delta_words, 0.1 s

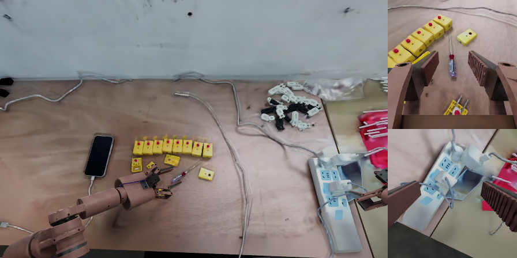R 442 638 103, 0 96 29, 81 -17 56, 81. L -100 717 144, 61 69 38, 52 1 -85, 47. Camera 787, -4 92 40, 100 4 0

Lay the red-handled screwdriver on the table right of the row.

R tipaway 0 L down 2 near 2 tipaway 0 close 2
